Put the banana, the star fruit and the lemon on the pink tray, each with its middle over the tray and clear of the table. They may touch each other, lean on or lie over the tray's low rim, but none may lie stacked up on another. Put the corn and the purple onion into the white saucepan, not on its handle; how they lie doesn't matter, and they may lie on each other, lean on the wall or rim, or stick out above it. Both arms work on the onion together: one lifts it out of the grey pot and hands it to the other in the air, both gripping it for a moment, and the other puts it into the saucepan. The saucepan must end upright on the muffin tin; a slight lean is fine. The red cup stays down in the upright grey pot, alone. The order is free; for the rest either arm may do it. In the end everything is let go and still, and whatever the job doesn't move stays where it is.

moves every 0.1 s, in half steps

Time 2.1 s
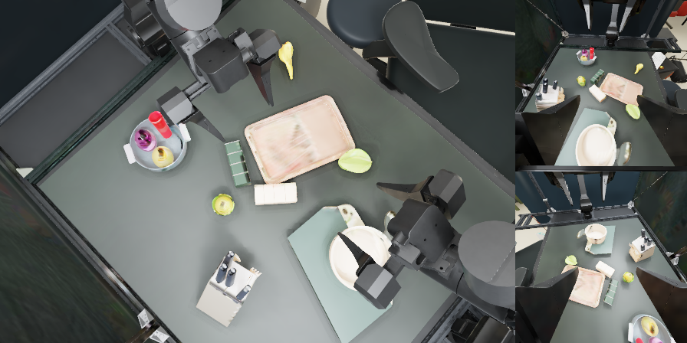C579 R493621292546565439421500439087 L531620261441565548563500577087

R504504501503500500500
R517518512510500499500
R532536525520500498500
R547554538531500498500
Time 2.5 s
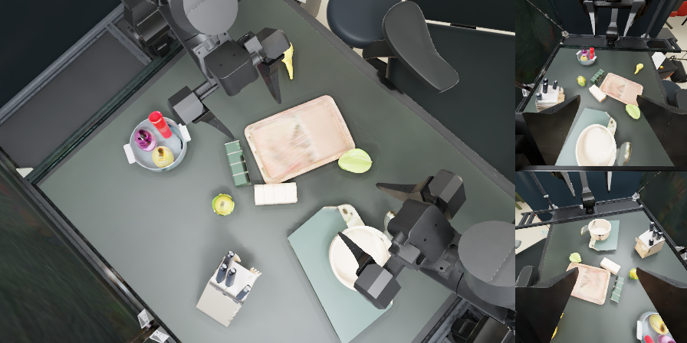C579 R497626295547570445420506440087 L531620261441565548563500577086

R557568551541500499500
R562578568547502502500
R562586582548504507500
R558588594551508512500
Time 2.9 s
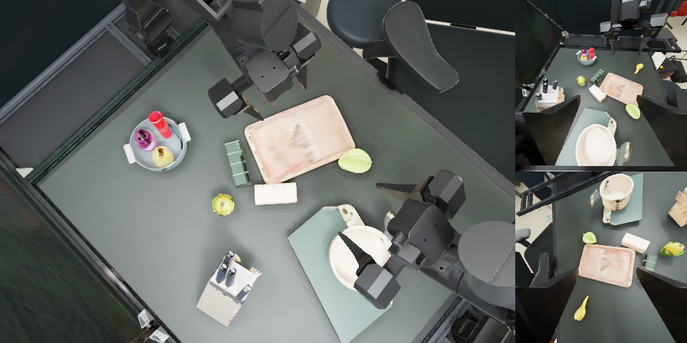C579 R509642310543585469418521446087 L531620261441565548563500577086

R550592604551510518500
R539590612548514524500
R526584614543516528500
R514578612538516530500
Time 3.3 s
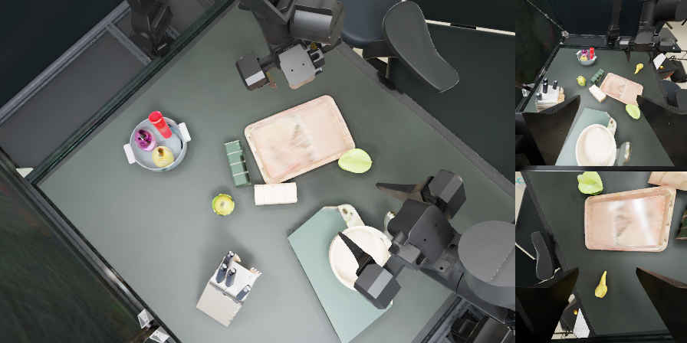C579 R515660332525597494410521462087 L531620261441565548563500577086

R502570606531516532500
R495562596523516533500
R489552583516514531500
R487540568511512526500
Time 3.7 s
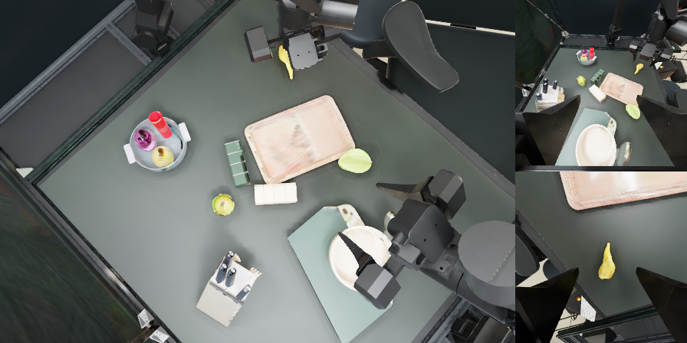C579 R514672350503600506404505474087 L531620261441565548563500577086

R489528549507508519500
R491516528505506511500
R497506511
hold
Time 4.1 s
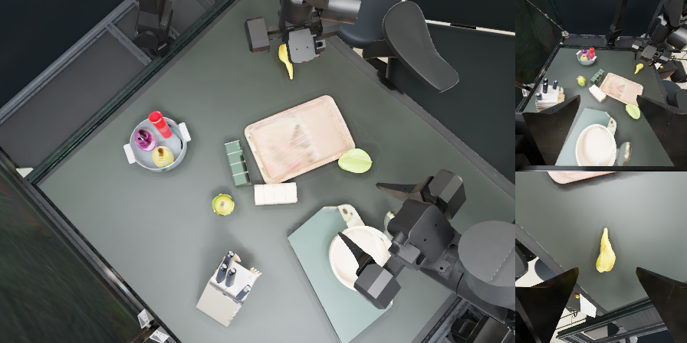C579 R512675355497600509403499477087 L531620261441565548563500577086

hold
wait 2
L496502501497500500500
L481504507493502501500
L460510513486506500500
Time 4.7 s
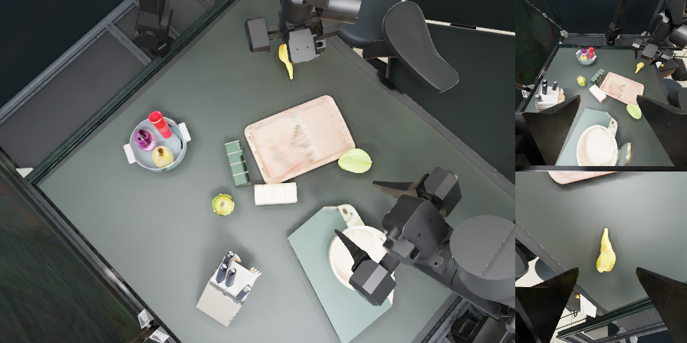C579 R512675355497600509403499477087 L529621262442567546564502576086

L442518520479508501500
L425528523473510501500
L412540527469514499500
L399552522465516498500
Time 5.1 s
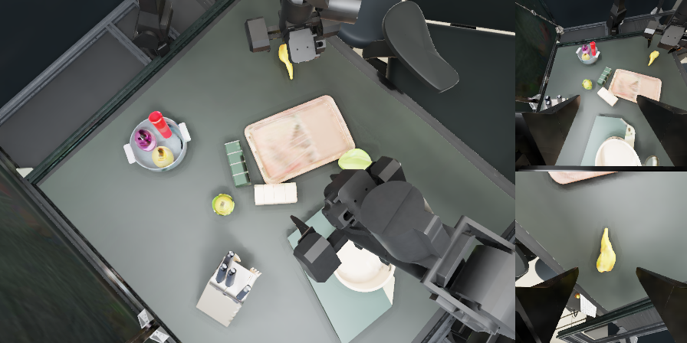C579 R512675355497600509403499477087 L513628267446576538571516569086

L396568519465518498500
L395582515465520495500
L397592508466520494500
L405598503469520494500
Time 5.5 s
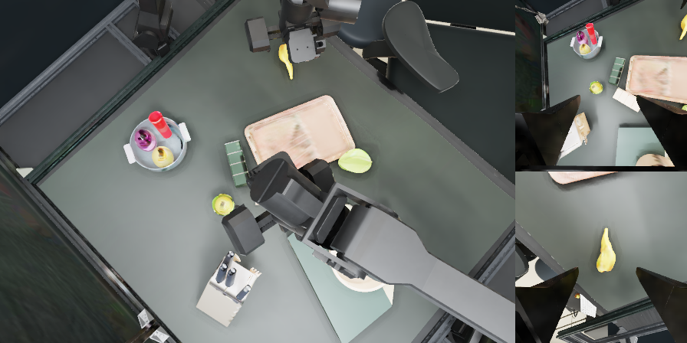C579 R512675355497600509403499477087 L493646269455585526581527553086

L417600497473520492500
L429594493476518492500
L445582492480516494500
L461564494487512496500
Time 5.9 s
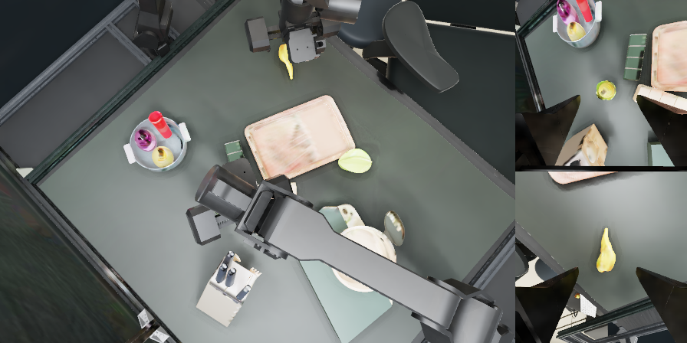C579 R512675355497600509403499477087 L480664268462591518588529538086

L477538494492506497500
L492514497
hold
hold
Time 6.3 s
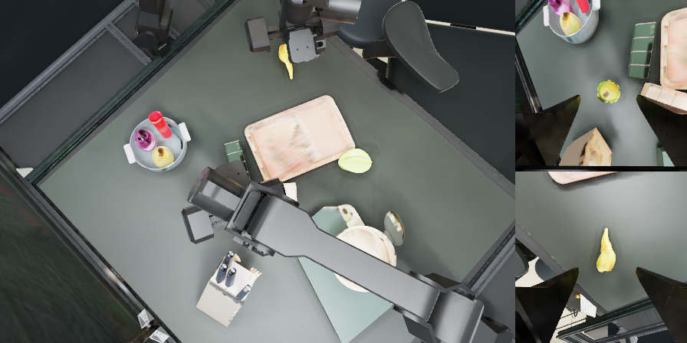C579 R512675355497600509403499477087 L479668268463592516589529535086

hold
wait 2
R500512500500500500480 L499506499496508504487
R499524499500500500480 L497512500490514507487
R499526499499500501493 L497514500490516507500
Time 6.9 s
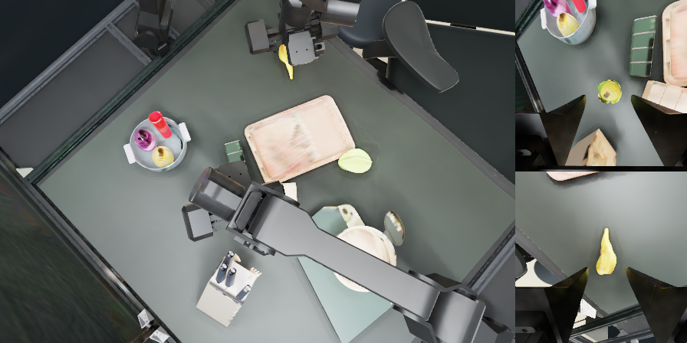C579 R512678355497600509403499477064 L478669268462591515590533529072

R500524500500500500509 L497510500490514507500
R500522500 L500512500489514505500
R499524501 L501510501491514506500
R500520500 L499506501493510507500
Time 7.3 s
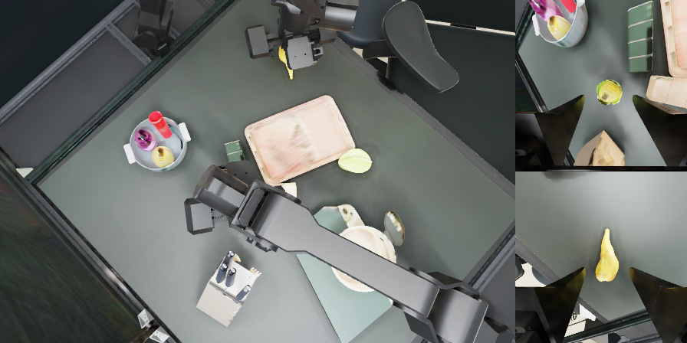C579 R512682355497600509403499477066 L478671268459590513591538518074

R500514500 L499510501496506504500
R500508500 L497510500
R497508500 L496514501
R500508500 L497514500
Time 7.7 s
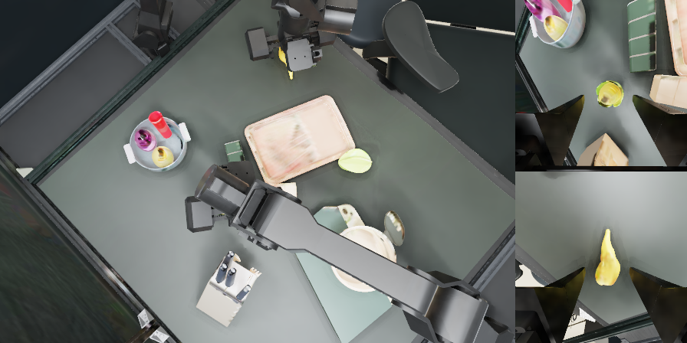C579 R512684355497600509403499477066 L478674268458590513590540516074

R500508500 L499512501
R500506500 L499510501
R497506500 L499508501
R499504499 L499510501
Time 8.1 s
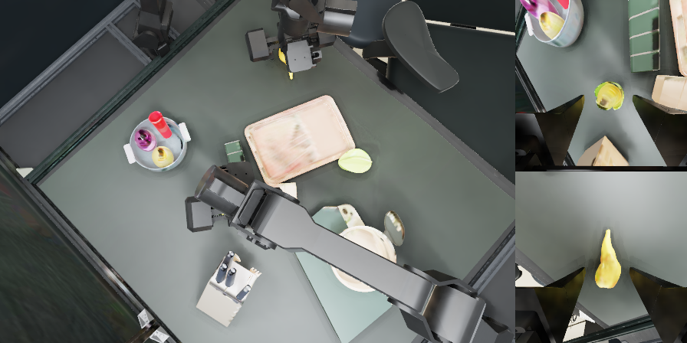C579 R512685355497600509403499477066 L477675268458590513590540516074

R499504501 L499512501
R500506500 L499510501
R499506501 L499508501
R499506499 L500508500
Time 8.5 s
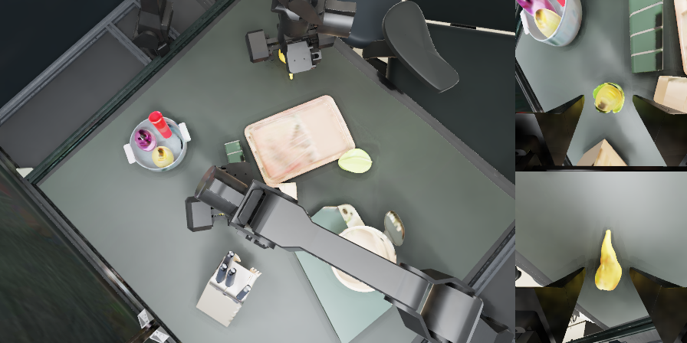C579 R512686355497600509403499477066 L477677268458590513590540516074

R499506501 L500512500
R500506500 L499510501
R500504500 L497510500
R499504501 L499508499
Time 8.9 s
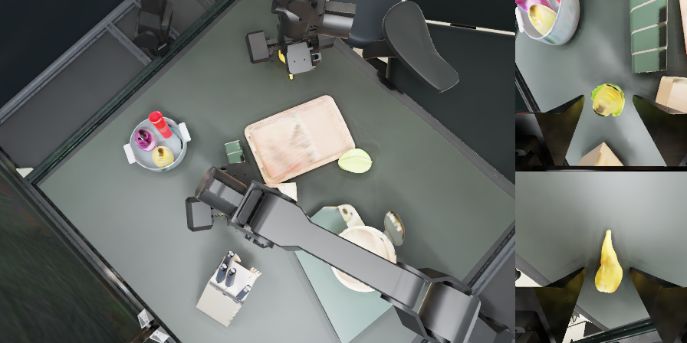C579 R512687355497600509403499477066 L477679268458590513590540516074

L500502500
hold
hold
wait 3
R499500499499500501460 L500500500500500500460
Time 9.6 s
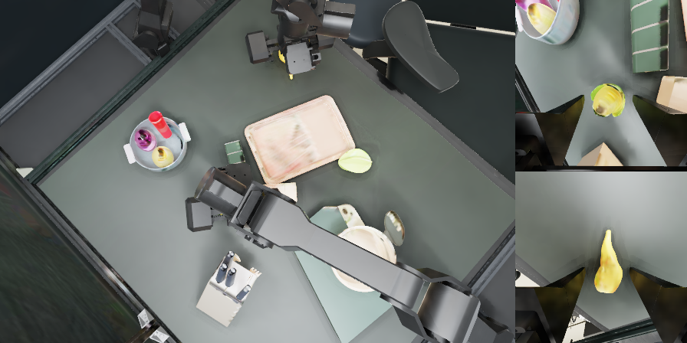C579 R512687355497600509403499477059 L476679268458590513590540516066

R500500500499500501460 L500500500500500500460
R501498499500500500460 L500500500500500500460
R501498499501500499469 L500500500500500500462
R501500499500500500472 L500500500501500499466
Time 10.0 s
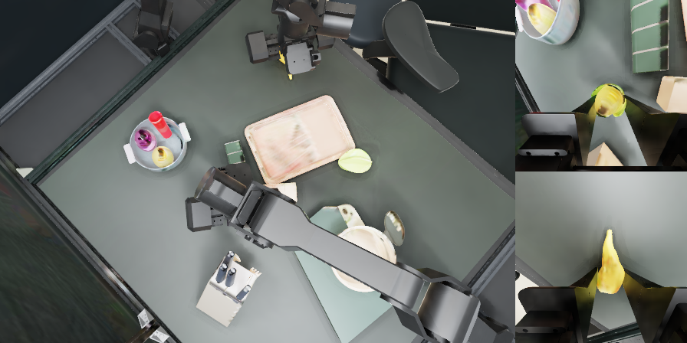C579 R512687355496599509403498478028 L476679268458590513590540516033

R500500500500500500473 L500500500500500500467
R501498501499500499473 L500502500500500500467
R500488500 L500490500
R500476500 L500476500
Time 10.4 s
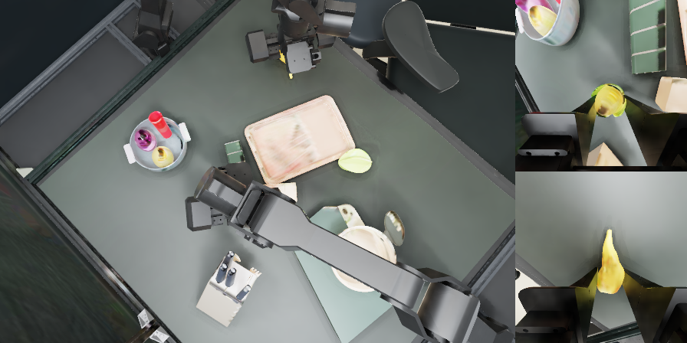C579 R512686356497600509403499477028 L477678268459590513591539516033

R501468499 L500470500
R501466499 L501470499
R501468499 L500470500
R501480499 L500480500
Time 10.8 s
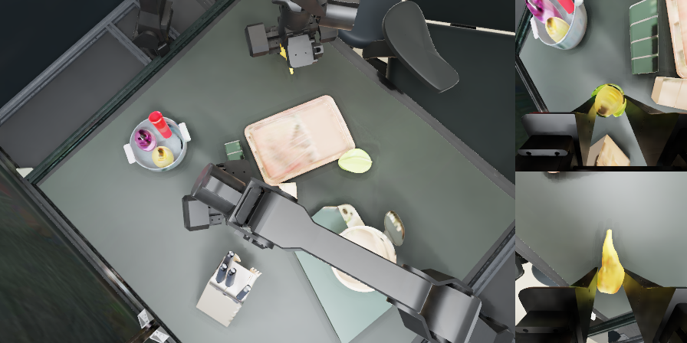C579 R512680356496600509403498477028 L477672268459590513591539516033

R501492499 L500494500
hold
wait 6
L506496500
L521480499500496500490
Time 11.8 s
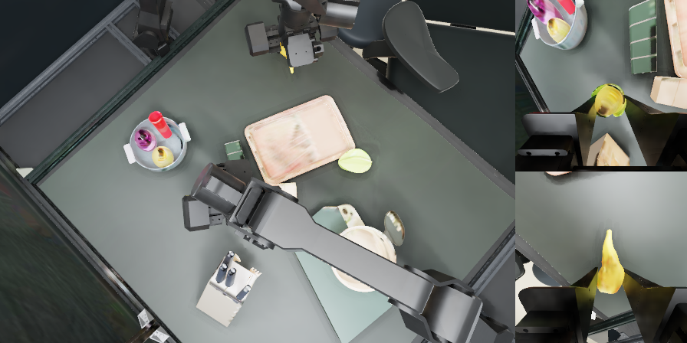C579 R512680356496600509403499477028 L477672268459590513591539516033

L550464499500494497490
L575450497500490497490
L595442492500488497490
L611440482500486497490
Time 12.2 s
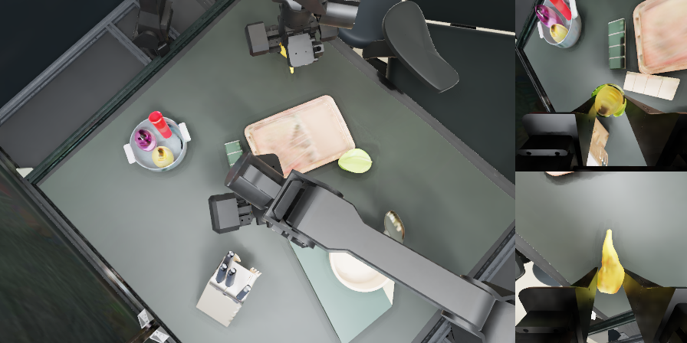C579 R512679356497600509403499477028 L493661267459591510590538522033

L624444473501486499490
L629454461500486500490
L631464454500486500490
L625474446500486500490
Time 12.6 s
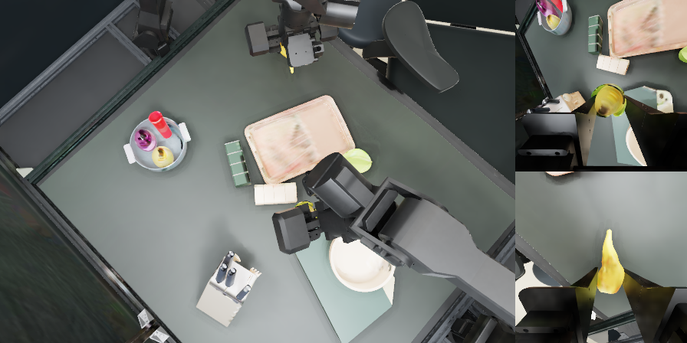C579 R512679356497600509403499477028 L518651260458591506587538530033

L614486443500486500490
L599496447500488500490
L580502453501490501490
L559504463501492501490
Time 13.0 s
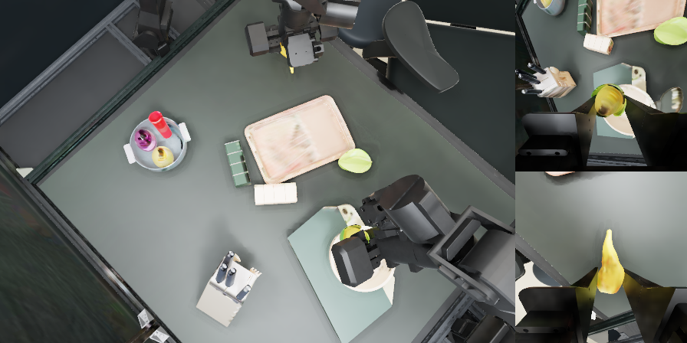C579 R512679355497600509403499478028 L537649250457590503584539537033

L534504475
L514504489
hold
hold
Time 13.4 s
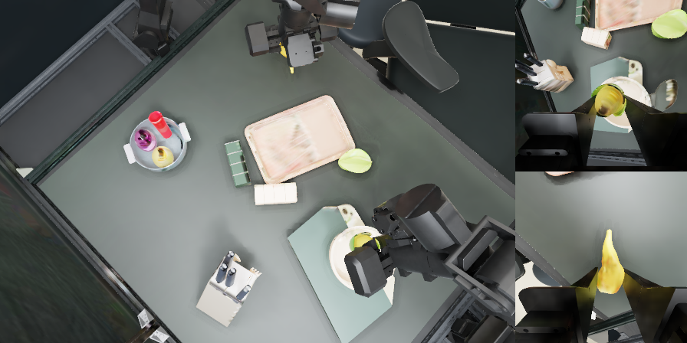C579 R512679355497600509403499478028 L540650247457590502584539539033

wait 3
R507498493500496500490
R529496467500492497490
R555490433497486491490
R570488402494480491490
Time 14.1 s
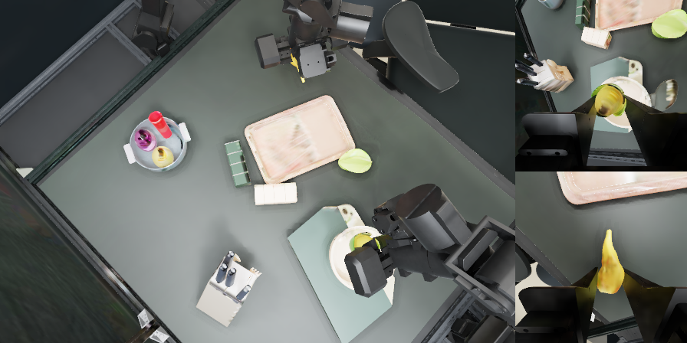C579 R520679347499600508404502471028 L540650247457590502584539539033

R570490382493476490490
R563494372493476490490
R548500376493478493490
R533502396493482496490
